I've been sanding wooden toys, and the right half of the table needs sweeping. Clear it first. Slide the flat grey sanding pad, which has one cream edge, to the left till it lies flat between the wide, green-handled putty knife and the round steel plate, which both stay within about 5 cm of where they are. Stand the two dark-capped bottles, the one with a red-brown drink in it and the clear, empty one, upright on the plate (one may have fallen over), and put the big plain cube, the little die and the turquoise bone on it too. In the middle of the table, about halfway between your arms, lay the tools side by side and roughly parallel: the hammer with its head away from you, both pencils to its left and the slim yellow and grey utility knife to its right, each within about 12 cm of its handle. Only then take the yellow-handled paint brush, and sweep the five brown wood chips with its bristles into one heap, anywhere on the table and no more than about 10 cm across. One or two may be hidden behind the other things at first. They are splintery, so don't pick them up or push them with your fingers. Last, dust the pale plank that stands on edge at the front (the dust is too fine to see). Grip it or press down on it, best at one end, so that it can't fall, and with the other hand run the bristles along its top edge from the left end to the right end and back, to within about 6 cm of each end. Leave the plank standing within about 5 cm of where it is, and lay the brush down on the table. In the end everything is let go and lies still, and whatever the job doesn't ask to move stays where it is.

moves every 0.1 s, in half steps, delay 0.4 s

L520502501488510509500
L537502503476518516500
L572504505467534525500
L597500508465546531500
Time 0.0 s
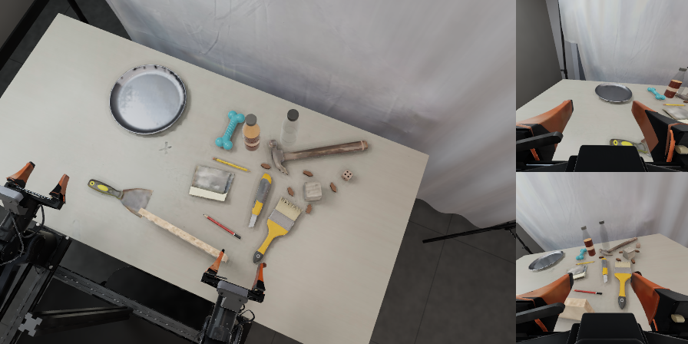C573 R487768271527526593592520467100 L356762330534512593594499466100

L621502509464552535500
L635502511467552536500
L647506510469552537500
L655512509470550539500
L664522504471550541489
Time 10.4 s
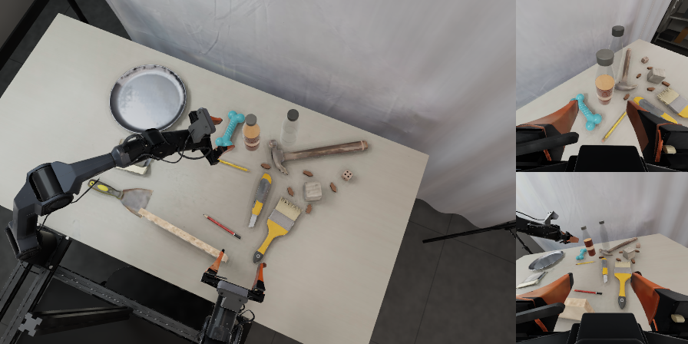C573 R487768271527526593592520467100 L480771361574556538544503410081

L516480496504502494500
L516482496504502494500
L515482494504502494500
L513484495504502494500
L513484495502502495500
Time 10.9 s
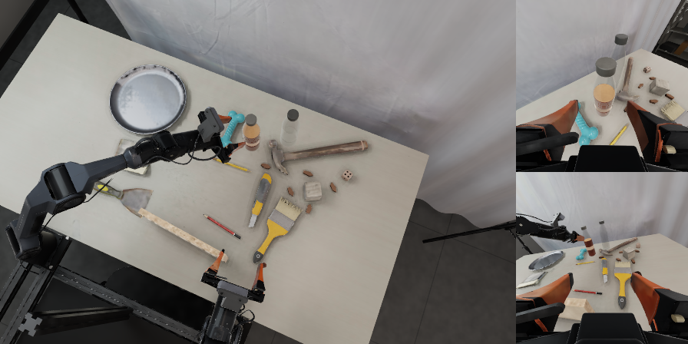C573 R487768271527526593592520467100 L483773362575553540546502411081

L513484495502502495500
L513486495
L513486495505502496500
L513486495505502496500
L513486495
L513486495505502496500
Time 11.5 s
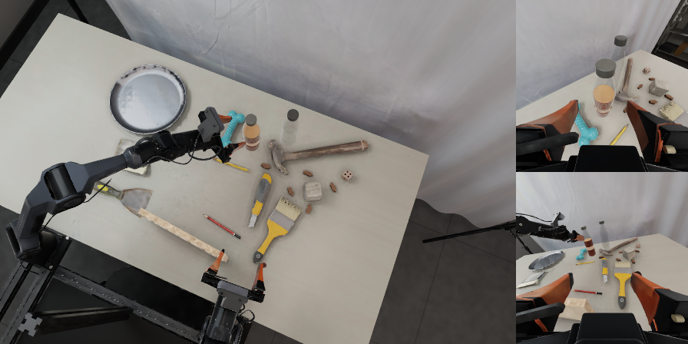C573 R487768271527526593592520467100 L484773362575553539546501411081

L513486495
L513486495
L529496502502502495500
L543508507502502495500
L554524514
L557538515500504500500
L552540512
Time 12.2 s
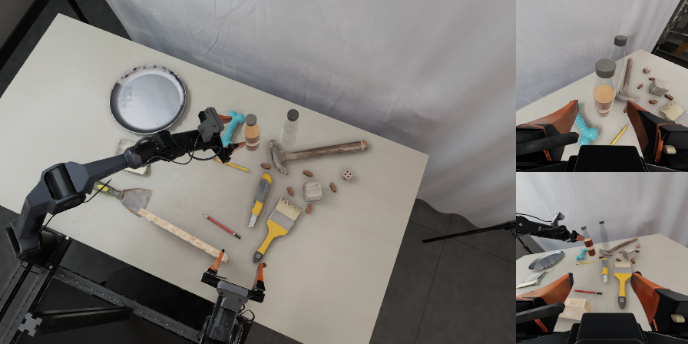C573 R487768271527526593592520467100 L485773363575552540546502411081

L547536510
L536524505
L530516501
L518506497502502499460
L511500496502502499460
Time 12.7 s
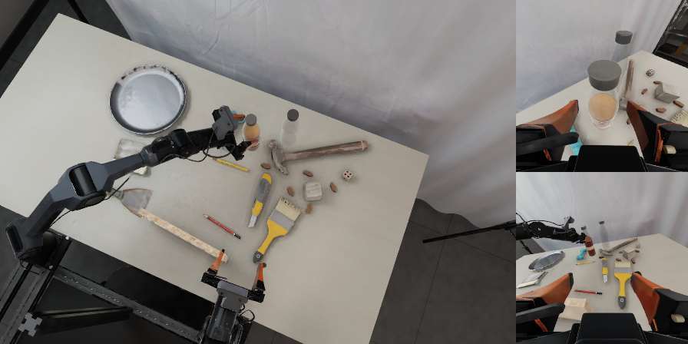C573 R487768271527526593592520467100 L495780367576552539545501411081

L509496495502502499460
L508494493502502499460
L506494493501502497460
L506494493501502497460
L506494493
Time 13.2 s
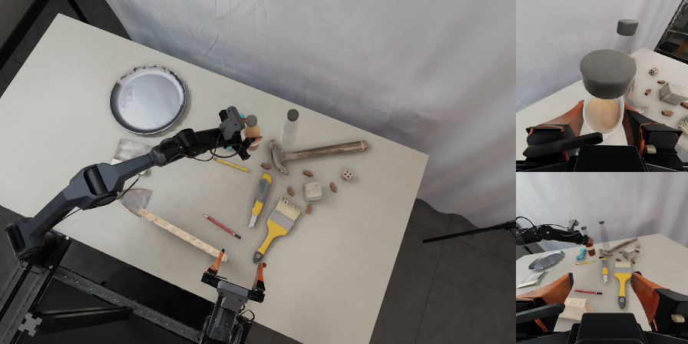C573 R487768271527526593592520467100 L497783368576552539544502410054

L507494495
L507494495
L507494495
L507494495
L506494493
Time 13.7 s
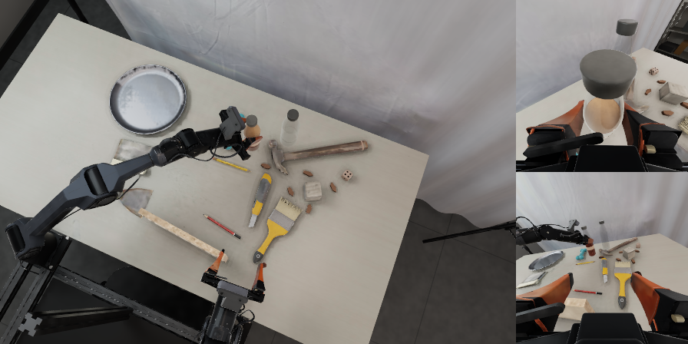C573 R487768271527526593592520467100 L497783368576552538544502410054

L506494493
L507494495
L507494495
L506494493
L506494493
L507494495
L507494495
L509476496502502495490
L512458498505500490490
L512432498506500487490
L510408498507500485490
L501382504507498485490
L493358509507494485490
L460356541504480488490
L429362568500466489490
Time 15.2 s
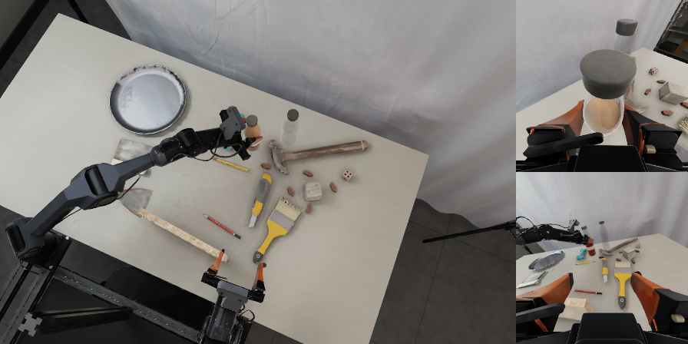C573 R487768271527526593592520467100 L498783368576553538544501410054

L396382597498452490490
L373404617499444492490
L359430618499440496490
L355448615499440498490
L354456607501440497490
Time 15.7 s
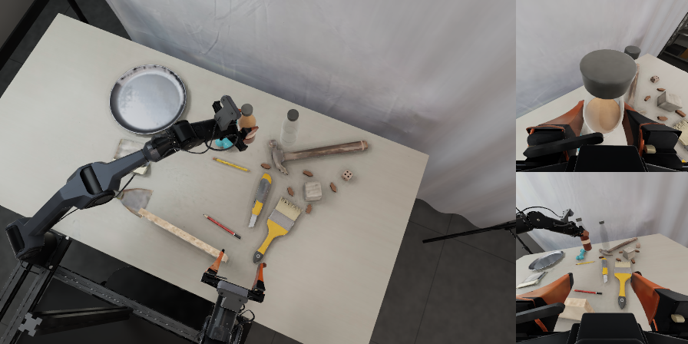C573 R487768271527526593592520467100 L490768375569555547556500417054

L355458602504440494490
L352458599510440492490
L351458597514440491490
L353458592515442490490
L356456587518444491490
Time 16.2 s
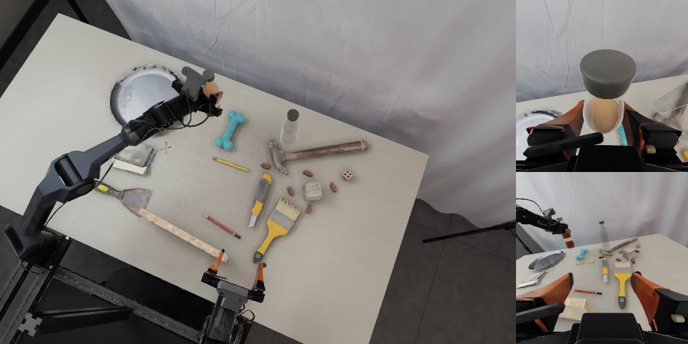C573 R487768271527526593592520467100 L459767398540560569586501449054

L364460575518450491490
L376466567519454493490
L404490552517464494490
L431512537515472494490
L462526523512484498490
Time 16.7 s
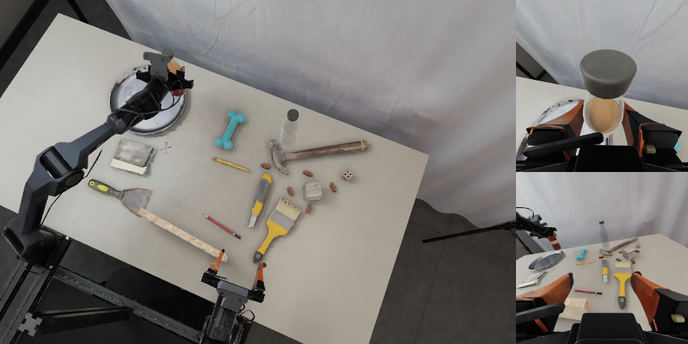C573 R487768271527526593592520467100 L429768416509556582599502487054

L486536514510492498490
L499524509508498499490
L505508507507502497490
L504496505507502497490
L504492505506502498490
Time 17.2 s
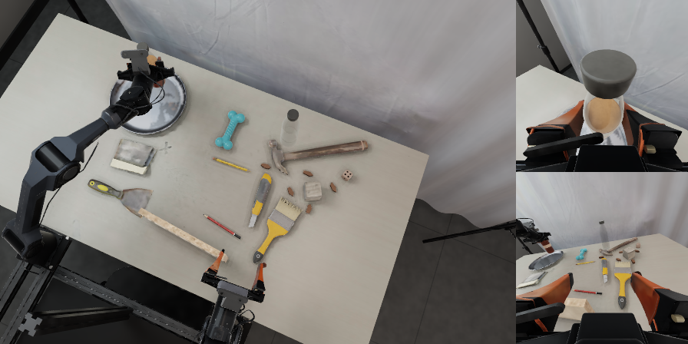C573 R487768271527526593592520467100 L414776422493552585600502507054

L501494504504500500490
L501496504503500501490
L501494504
L500494504
L500492504
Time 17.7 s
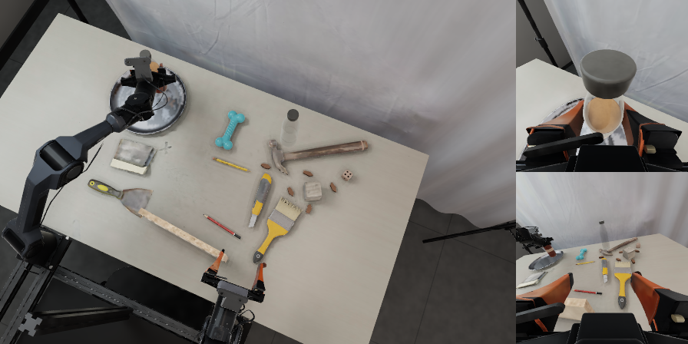C573 R487768271527526593592520467100 L414782422494552585600501507054

L501492504
L501492504
L501492504
L500492504
L500492504
L501492504
L501492504
L501492504
L500494504
L501494504
L501494504503500501527
L501494504503500501527
L501494504503502501521
L501496502
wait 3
